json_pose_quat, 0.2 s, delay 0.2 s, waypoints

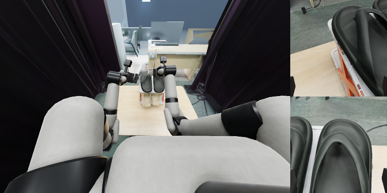R 672 -64 292, 84 3 -54, 4 -100 1, 88. L 615 160 294, 80 -32 -50, -37 -93 0, 88. Base. Camera 63 59 640, 70 1 -72, 1 -100 0
{"right": {"position": [0.672, -0.064, 0.292], "rotation": [0.005, -0.877, -0.018, -0.480], "gripper": 0.088}, "left": {"position": [0.615, 0.160, 0.294], "rotation": [0.095, 0.850, -0.166, 0.492], "gripper": 0.088}, "base": [0.000, 0.000, 0.000]}

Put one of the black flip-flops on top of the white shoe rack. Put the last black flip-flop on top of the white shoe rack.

{"done": true}
